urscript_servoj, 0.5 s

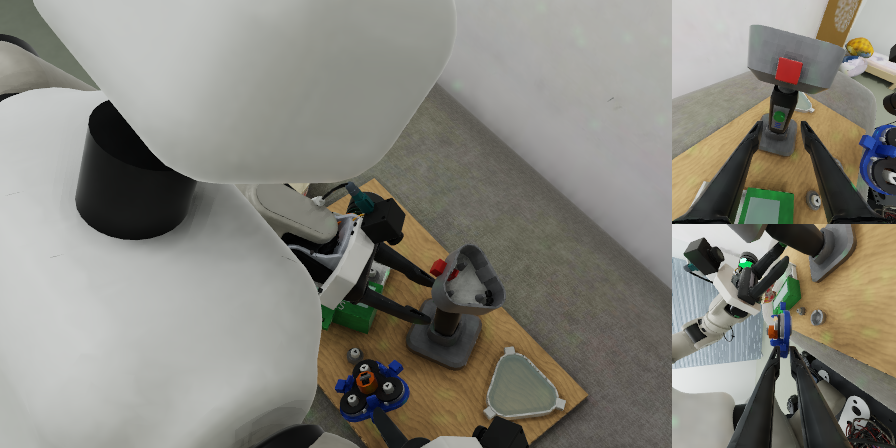R joints 6 -37 24 -13 85 14 36, 151 -80 102, 26 89 -39, 11 -42 -90, 7. L joints -39 19 -65 28 -41 -7 -8, 275 4 81, 53 -76 -37, -78 -61 14, 45. Camera -46 -261 819, 34 44 -83, 79 -61 0
servoj([0.1073, -0.6542, 0.4182, -0.2269, 1.4921, 0.2377, 0.6339]) # right
rq_move(215) # right
servoj([-0.6844, 0.3282, -1.1342, 0.4883, -0.7081, -0.1263, -0.1464]) # left
rq_move(1) # left

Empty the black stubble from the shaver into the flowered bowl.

servoj([0.1021, -0.6455, 0.4285, -0.1914, 1.5547, 0.2564, 0.6687]) # right
rq_move(255) # right
servoj([-0.7134, 0.3036, -1.1628, 0.5466, -0.6495, -0.1256, -0.1860]) # left
rq_move(2) # left
